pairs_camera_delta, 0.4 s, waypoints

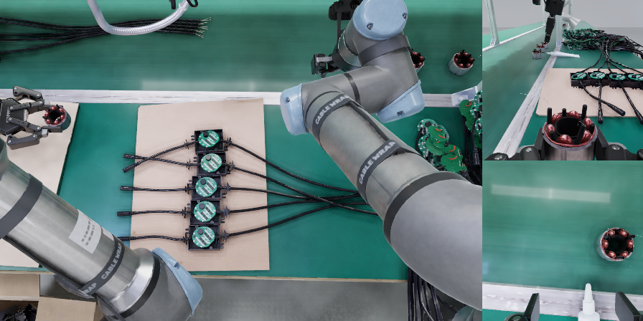R 216 -195 1008, 1 9 100, 100 -7 0, 74. L -393 -89 986, 97 2 24, 7 94 -34, 47. Camera 973, -2 -34 -94

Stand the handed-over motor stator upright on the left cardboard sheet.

R: position x=+64 y=-46 z=+34 rotation rx=+0.2 ry=+0.1 rz=+0.0 grip=-1 | L: position x=-68 y=+13 z=+59 rotation rx=+0.0 ry=-0.2 rz=+0.0 grip=-41
